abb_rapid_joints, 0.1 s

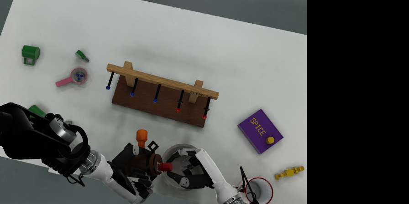R joints 19 -37 15 100 -53 -20 20, 261 -20 154, -19 93 32, 96 24 -13, 17, tips -57 134 162, -66 174 181, -59 123 127, -78 125 114, -99 131 105. L joints -91 30 35 -109 -133 15 19, 256 22 141, 65 -60 -47, -76 -44 -48, 52, tips 5 108 197, 4 192 200, 20 129 150, 41 136 144, 62 141 138. Camera 199 -2 1002, 23 7 -97, 28 -96 0
T_ROB_R: MoveAbsJ [19.3,-36.8,15.5,100.4,-53.5,-19.9,19.5], vmax, fine, tool0;
T_ROB_R: g_MoveTo 16.9;
T_ROB_R: Set_thumb [-56.7,133.9,161.7];
T_ROB_R: Set_index [-66.0,174.4,180.8];
T_ROB_R: Set_middle [-59.4,123.0,126.6];
T_ROB_R: Set_ring [-78.3,124.5,114.3];
T_ROB_R: Set_little [-98.6,131.4,104.5];
T_ROB_L: MoveAbsJ [-91.0,29.9,35.5,-109.4,-132.6,15.2,18.5], vmax, fine, tool0;
T_ROB_L: g_MoveTo 51.9;
T_ROB_L: Set_thumb [4.8,108.1,197.0];
T_ROB_L: Set_index [3.8,192.3,199.8];
T_ROB_L: Set_middle [19.7,128.8,149.7];
T_ROB_L: Set_ring [40.9,135.6,144.0];
T_ROB_L: Set_little [61.9,141.4,138.4];

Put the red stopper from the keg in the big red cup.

T_ROB_R: MoveAbsJ [19.7,-41.2,17.0,101.4,-51.5,-17.2,21.1], vmax, fine, tool0;
T_ROB_R: g_MoveTo 0.0;
T_ROB_L: MoveAbsJ [-91.0,29.9,35.6,-109.3,-132.7,15.2,18.4], vmax, fine, tool0;
T_ROB_L: g_MoveTo 4.6;
T_ROB_L: Set_index [3.8,192.2,199.8];
